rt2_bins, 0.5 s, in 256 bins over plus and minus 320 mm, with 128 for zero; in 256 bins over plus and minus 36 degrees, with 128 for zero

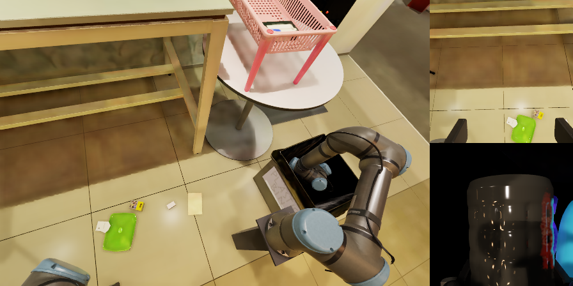R 208 -746 157, 7 56 -83, 30 -80 -52, 75. L 371 439 1053, 48 0 -88, -2 -100 -1, 88. Camera 86 -14 1394, 40 -29 -87, -34 -93 15

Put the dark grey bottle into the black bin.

0 128 128 126 128 128 128 122 128 128 128 128 128 128 0
